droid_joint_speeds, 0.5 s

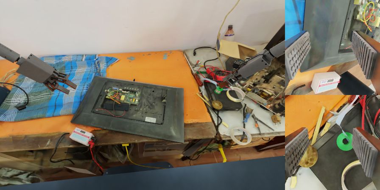R joints -97 33 114 -109 93 87 -17, 484 -461 131, 21 33 -92, 68 -72 -11, 52. L joints 40 54 -61 -82 -96 82 -38, 511 298 129, -6 -59 -81, -3 -81 59, 51. Torso joints 26. Base. Head -6 53. Camera 61 -5 634, 60 -6 -80, -10 -100 1

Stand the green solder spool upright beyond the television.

[-0.15, -0.03, 0.21, -0.03, -0.05, 0.08, -0.31, 0.34, 0.00, 0.00, 0.00, 0.00, 0.00, 0.00, 0.00, 0.34, 0.000, 0.000, 0.000, 0.000, 0.00, 0.00]
